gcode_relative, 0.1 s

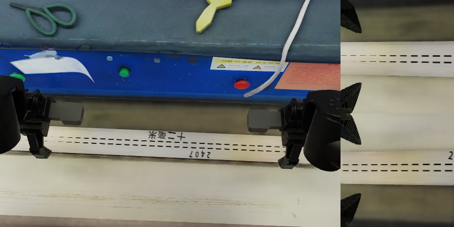R 434 -306 52, 0 0 -100, 100 -2 0, 94. L 440 324 50, 1 0 -100, -100 1 -1, 95. Camera 167 -14 950, 37 1 -93, 3 -100 0

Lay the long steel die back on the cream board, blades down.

T1 G91 G1 X0.3 Y-0.4 Z-11.1 A0.0 B0.0 C0.0 S94.4
T2 G91 G1 X0.4 Y-0.4 Z-10.7
